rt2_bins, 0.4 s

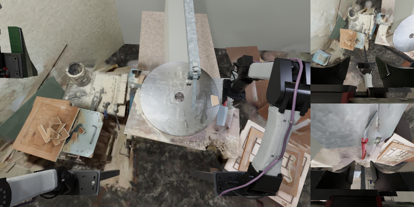R 363 -360 258, -3 0 -100, -16 -99 1, 50. L 275 352 733, 49 0 -87, -2 -100 -1, 87. Camera 61 16 1135, 31 -1 -95, 1 -100 1

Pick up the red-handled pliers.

0 125 127 95 128 127 125 109 128 128 128 128 128 128 0
